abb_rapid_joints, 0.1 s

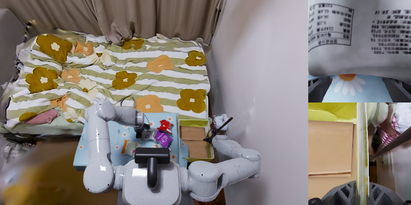R joints -48 -26 -8 -71 96 8 -7, 373 -435 -59, 43 -1 -90, -2 -100 0, 8. L joints -6 -78 61 -84 -72 24 -18, 386 103 21, 0 -5 -100, -100 3 0, 61. Camera -102 -13 1311, 50 1 -86, 2 -100 0
T_ROB_R: MoveAbsJ [-47.9,-25.6,-7.7,-71.4,95.8,8.3,-7.2], vmax, fine, tool0;
T_ROB_R: g_MoveTo 8.1;
T_ROB_L: MoveAbsJ [-5.7,-77.6,60.6,-84.0,-71.6,24.0,-17.8], vmax, fine, tool0;
T_ROB_L: g_MoveTo 61.3;

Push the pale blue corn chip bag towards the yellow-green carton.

T_ROB_R: g_MoveTo 0.0;
T_ROB_L: MoveAbsJ [-5.7,-77.6,60.5,-84.3,-71.8,24.2,-17.7], vmax, fine, tool0;
T_ROB_L: g_MoveTo 62.5;
